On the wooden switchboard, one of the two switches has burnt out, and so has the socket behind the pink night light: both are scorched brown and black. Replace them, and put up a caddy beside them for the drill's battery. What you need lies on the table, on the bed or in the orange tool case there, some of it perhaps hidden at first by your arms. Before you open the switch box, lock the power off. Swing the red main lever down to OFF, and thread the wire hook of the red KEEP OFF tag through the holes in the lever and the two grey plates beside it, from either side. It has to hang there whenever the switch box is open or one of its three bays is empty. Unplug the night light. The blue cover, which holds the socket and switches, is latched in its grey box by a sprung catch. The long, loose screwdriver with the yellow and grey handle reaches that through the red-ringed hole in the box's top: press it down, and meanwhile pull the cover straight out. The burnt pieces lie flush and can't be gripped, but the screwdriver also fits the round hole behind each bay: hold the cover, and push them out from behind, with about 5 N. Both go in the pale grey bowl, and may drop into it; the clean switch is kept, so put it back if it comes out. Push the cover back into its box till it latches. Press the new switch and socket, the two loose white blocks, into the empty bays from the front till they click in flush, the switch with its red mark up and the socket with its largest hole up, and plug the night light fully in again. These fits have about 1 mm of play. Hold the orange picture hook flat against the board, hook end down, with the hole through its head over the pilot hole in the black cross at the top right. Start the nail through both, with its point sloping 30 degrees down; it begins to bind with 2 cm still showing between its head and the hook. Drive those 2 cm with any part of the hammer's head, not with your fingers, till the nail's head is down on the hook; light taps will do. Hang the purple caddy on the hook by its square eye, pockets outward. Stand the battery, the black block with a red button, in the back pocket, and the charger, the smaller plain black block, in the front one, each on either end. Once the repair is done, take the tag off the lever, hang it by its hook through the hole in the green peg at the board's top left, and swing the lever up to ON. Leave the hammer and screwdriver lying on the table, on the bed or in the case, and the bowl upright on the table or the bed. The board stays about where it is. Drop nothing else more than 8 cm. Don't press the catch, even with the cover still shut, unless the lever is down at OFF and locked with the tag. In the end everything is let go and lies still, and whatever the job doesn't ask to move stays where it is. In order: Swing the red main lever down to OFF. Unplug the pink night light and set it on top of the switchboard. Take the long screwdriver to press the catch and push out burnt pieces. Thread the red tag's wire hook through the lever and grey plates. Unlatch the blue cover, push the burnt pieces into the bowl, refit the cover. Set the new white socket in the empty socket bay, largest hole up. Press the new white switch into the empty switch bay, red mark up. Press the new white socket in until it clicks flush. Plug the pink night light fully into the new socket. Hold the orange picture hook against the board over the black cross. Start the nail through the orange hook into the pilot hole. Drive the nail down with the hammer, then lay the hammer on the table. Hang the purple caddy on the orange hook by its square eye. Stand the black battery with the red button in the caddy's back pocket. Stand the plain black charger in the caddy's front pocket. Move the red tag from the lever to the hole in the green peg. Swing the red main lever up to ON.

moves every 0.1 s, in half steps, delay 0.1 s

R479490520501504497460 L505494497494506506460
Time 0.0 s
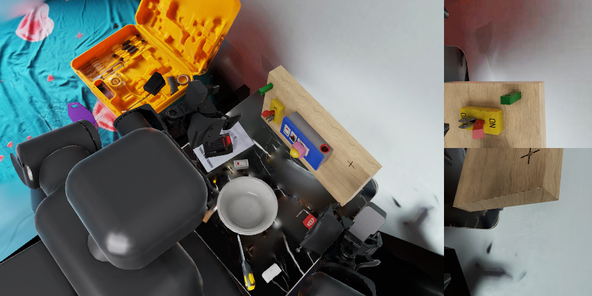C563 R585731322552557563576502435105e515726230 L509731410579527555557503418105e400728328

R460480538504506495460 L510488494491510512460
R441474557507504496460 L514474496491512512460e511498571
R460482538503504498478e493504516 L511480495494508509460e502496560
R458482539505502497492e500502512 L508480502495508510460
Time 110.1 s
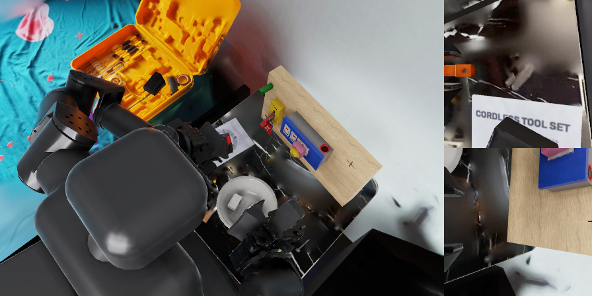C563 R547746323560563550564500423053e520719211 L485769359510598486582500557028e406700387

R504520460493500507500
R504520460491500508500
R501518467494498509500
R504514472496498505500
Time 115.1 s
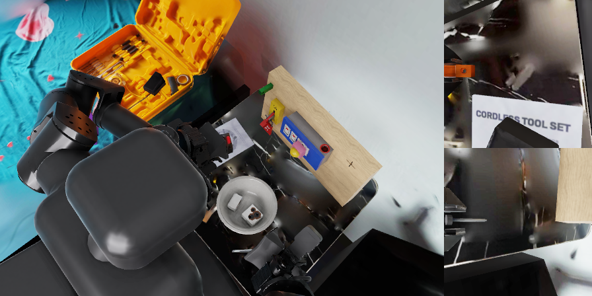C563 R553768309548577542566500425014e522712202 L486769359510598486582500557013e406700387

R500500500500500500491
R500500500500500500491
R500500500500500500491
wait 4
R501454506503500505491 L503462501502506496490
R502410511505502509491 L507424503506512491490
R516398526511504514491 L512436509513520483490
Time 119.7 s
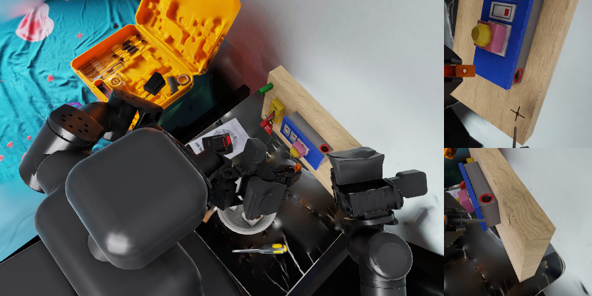C563 R567706341500581559517558420011e561687226 L551730350586534537548468418013e431710379

Re508480490 L541486491521496499490
Re508478490 L537486496520492502490
L537482491520492502490e545508470
L537482491519494500490e541510468
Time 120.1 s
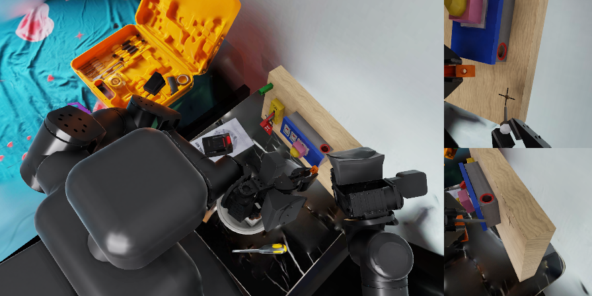C563 R567706341500581559517558420011e562685225 L560726348585527545551480416013e443710375

L537484496517492501490
L538484498520490502490
L540482497520492502490
Re504486495 L536486494518492503490
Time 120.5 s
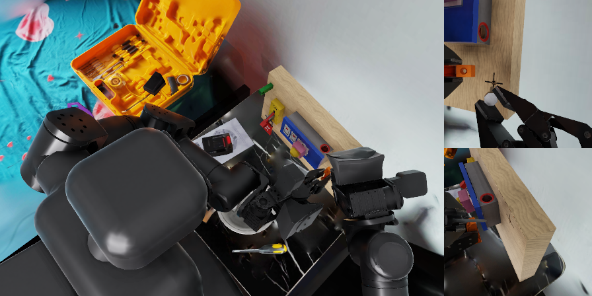C563 R567706341500581559517558420011e562685225 L568723346582522553556492417013e452711369

Re506486494 L521490499512494500490e518506475
L515494505e501512483
L513502513
L516498511502500499490
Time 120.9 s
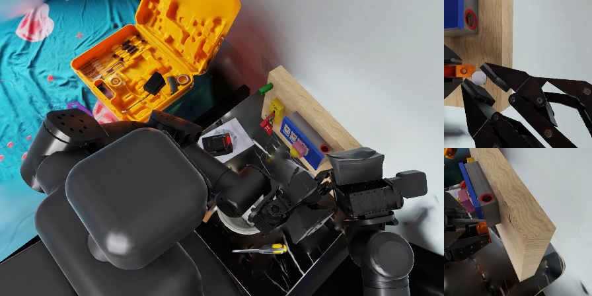C563 R567706341500581559517558420011e563683224 L572722346580519557558498419013e457711364

L518496510
L516494511503498501490
L515494509
L511498507e504504491
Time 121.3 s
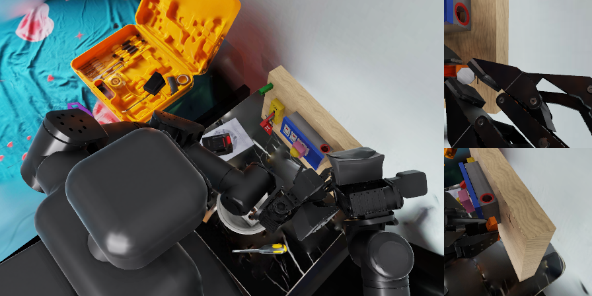C563 R567706341500581559517558420011e563683224 L575721348580518557558499419013e458711364

L510498508e501504490
L511498510502498499490
Re502490496 L512498509
Re502490496 L508498505
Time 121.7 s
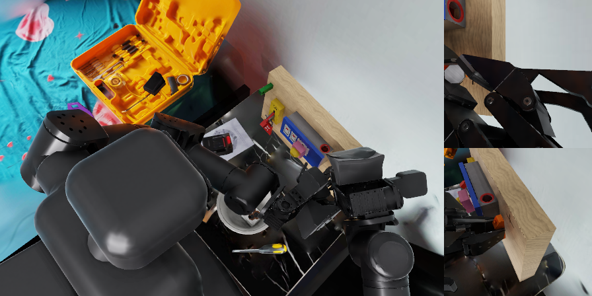C563 R566706341500581559517558420011e563683224 L578721349580518558559500419013e459711362

L502496503
L501494502
L501494502
hold
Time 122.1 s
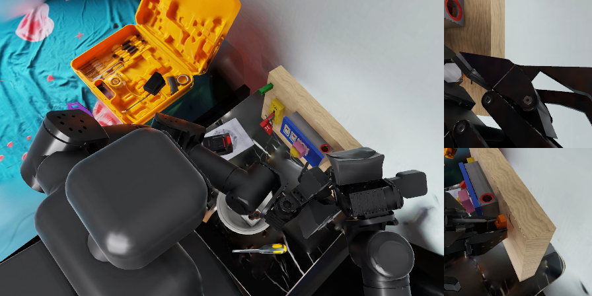C563 R567706341500581559517558420011e563682224 L578721349579518558559500419013e460711362

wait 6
R505504504 L503500501
R510508508 L504500502
R513508511 L507502503502502499490
R508506509 L505502501
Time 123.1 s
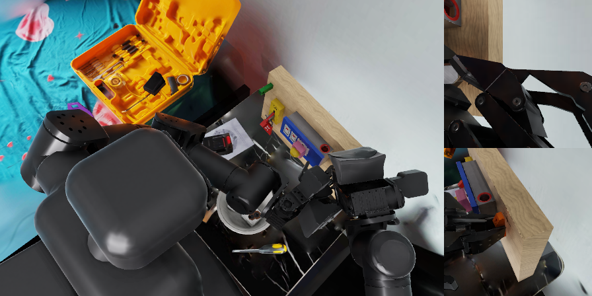C563 R568707341500581559517558420011e564682224 L579721350580517558559500419013e460711362

R508506509 L504502502
R508506509 L504502502
R511508510 L504502502
R507504507 L503504501
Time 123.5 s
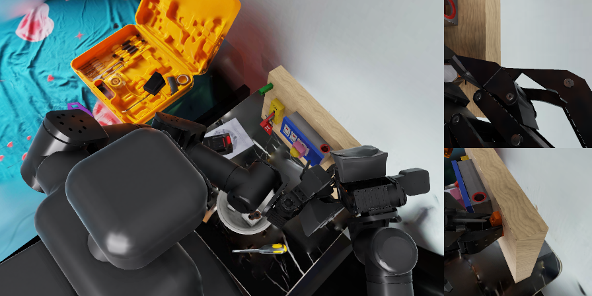C563 R570708343500581559517558420011e564682226 L579721350580516558559500419013e460710362

R502502503
hold
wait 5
R503502501
R504502502 L501502497
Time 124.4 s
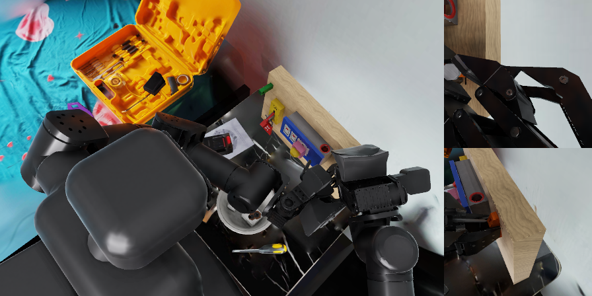C563 R570709343500581559517558420011e564683227 L580721350580516558559500419013e460710362

R508504505 L502502499
R510506508 L503502501
R512508509
R512510509
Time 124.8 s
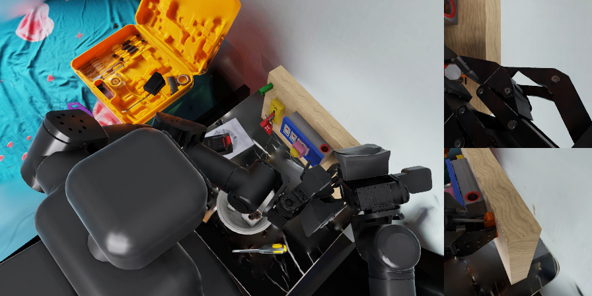C563 R572710344500581559517558420011e564683228 L580721350580516558559500419013e460710362

R508506505
R508506505
R509506506
R508506505
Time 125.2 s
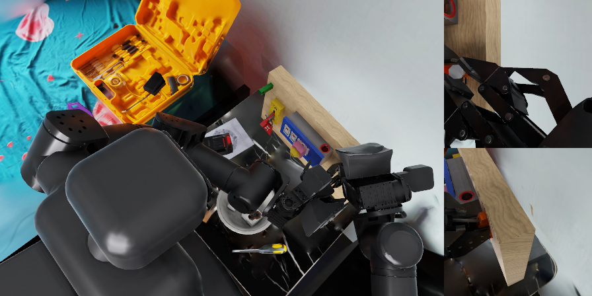C563 R574711346500581559517558420011e564683229 L580721350580516558559500419013e460710362

R508506505
R510506508
R509506506
R504504502
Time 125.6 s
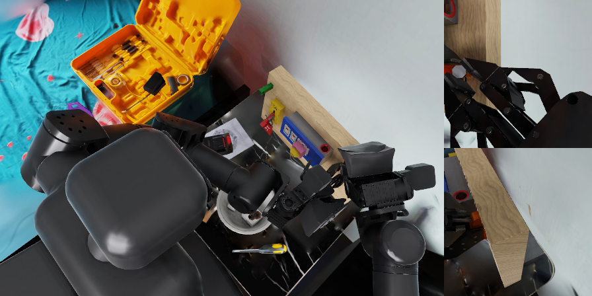C563 R575712347500581559517558420011e564684230 L580721350580516558559500419013e460710362

hold
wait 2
R500500500501500502520 L503502501500500500528
R500500500501500502520 L503502501500500500528
R500500500500500500517 L500500500500500500523
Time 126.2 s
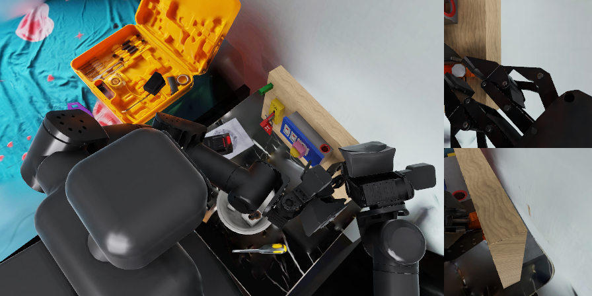C563 R576712347500581559517558420019e564684231 L580721350580516558559500419025e460710362

R497500499498500501505 L499498498500500500507
R496502498
R496502500
R496502500
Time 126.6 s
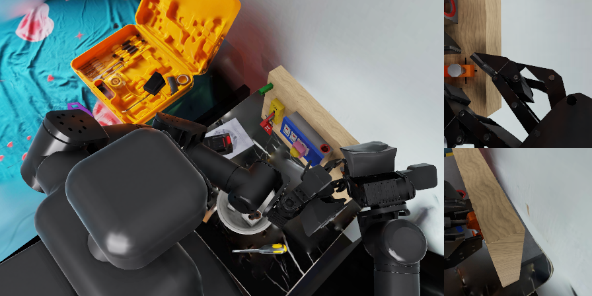C563 R576712347500581559516558420030e564683230 L580721350580516558559500419039e460711362

R496502500
R496500500
R496500500
R494478483 L478504483
R492454465 L454510467
R498448462 L452514464
R476482477500508504500 L445518480493502504500
R449514489497514511500 L434516496489500505500e441528508
